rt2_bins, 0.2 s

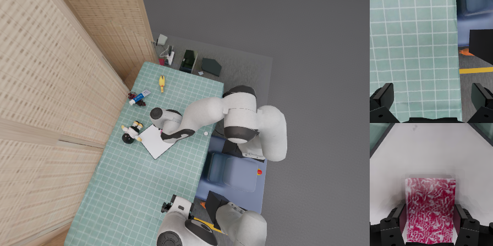R 599 -141 21, -1 0 -100, -98 -18 1, 51. L 322 247 296, -3 -1 -100, -100 2 3, 85. Camera 368 44 1076, 10 -25 -96, -93 -36 0

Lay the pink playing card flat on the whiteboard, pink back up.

0 128 128 128 129 129 127 1 128 128 128 128 128 128 0
